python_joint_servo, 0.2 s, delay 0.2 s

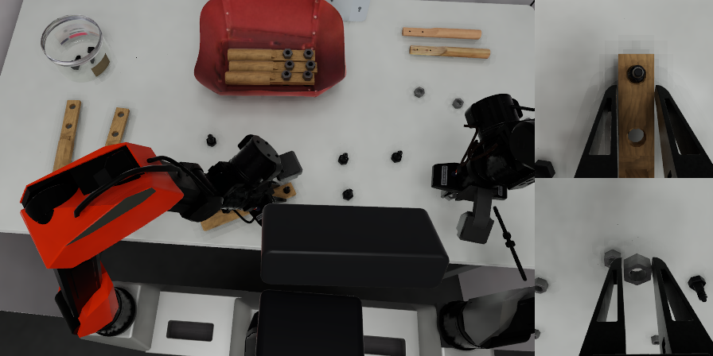R joints 10 93 -56 50 0 -158, 218 -285 77, 0 0 -100, 15 99 0, 19. L joints -50 109 -42 -12 -6 10, 220 29 22, 26 -56 -79, -90 -43 1, 26. Camera -41 48 800, 35 0 -94, 4 -100 1
right.servo_j([0.183, 1.629, -0.981, 0.878, 0.000, -2.751])
right.gripper.move(0.019)
left.servo_j([-0.877, 1.900, -0.735, -0.210, -0.100, 0.168])
left.gripper.move(0.026)

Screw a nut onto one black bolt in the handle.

right.gripper.move(0.000)
left.servo_j([-0.993, 1.986, -1.121, 0.082, -0.174, 0.279])
left.gripper.move(0.000)
